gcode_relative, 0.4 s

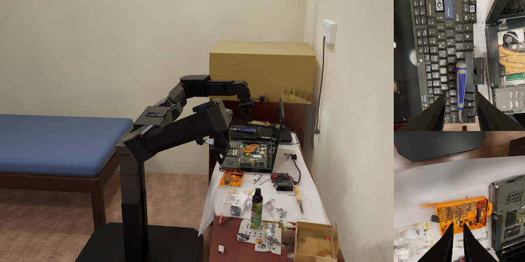R 408 -66 97, 2 21 -98, 19 96 21, 12. L 523 441 130, 28 -1 -96, -15 -99 -4, 38. Base. Camera 505 -1643 807, -12 93 -34, 99 13 0

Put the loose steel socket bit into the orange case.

T1 G91 G1 X-17.7 Y-5.2 Z5.6 A-0.6 B-0.2 C-0.1 S12.1
T2 G91 G1 X0.0 Y0.0 Z0.0 A0.0 B0.0 C0.0 S37.6
